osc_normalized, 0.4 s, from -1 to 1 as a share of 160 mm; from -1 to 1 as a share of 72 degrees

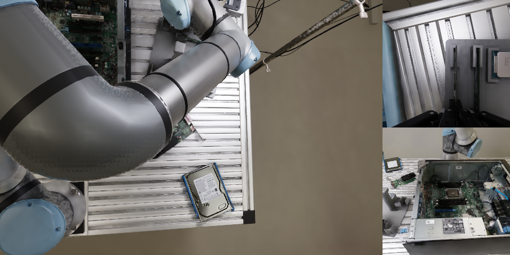R 392 513 54, 0 1 -100, -23 -97 -1, 3. Camera 197 149 867, 20 7 -98, 98 -3 20

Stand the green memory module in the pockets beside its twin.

[0.004, 0.000, -0.091, 0.000, 0.000, 0.000, 0.99]
